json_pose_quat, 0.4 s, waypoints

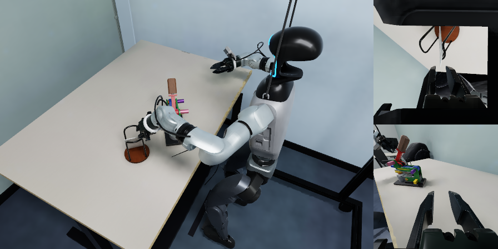R 320 -235 146, 66 73 -18, 74 -67 1, 29. L 350 292 176, 62 9 -78, -66 61 -45, 22. Camera -94 711 843, 35 -59 -73, -86 -52 1
{"right": {"position": [0.320, -0.235, 0.146], "rotation": [0.256, -0.701, -0.313, -0.588], "gripper": 0.029}, "left": {"position": [0.350, 0.292, 0.176], "rotation": [0.315, -0.430, 0.839, -0.106], "gripper": 0.022}}

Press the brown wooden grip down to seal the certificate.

{"right": {"position": [0.320, -0.235, 0.145], "rotation": [0.256, -0.702, -0.312, -0.587], "gripper": 0.028}, "left": {"position": [0.374, 0.297, 0.142], "rotation": [0.317, -0.431, 0.838, -0.107], "gripper": 0.021}}
